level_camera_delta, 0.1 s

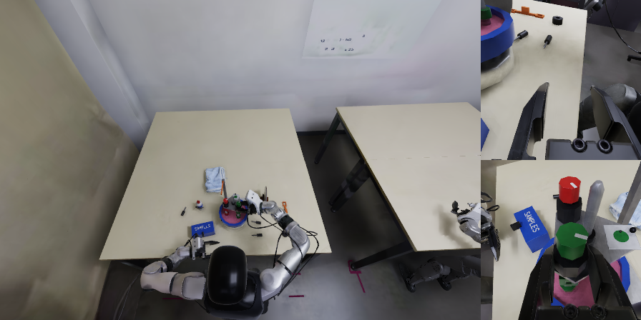R -24 891 402, -91 36 21, 27 10 96, 29. L -125 1002 238, 96 20 18, 19 -3 -98, 42. Camera 1072, -1 79 62, 100 2 0

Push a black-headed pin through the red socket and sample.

R498504499500500500471 L500500500500500500501
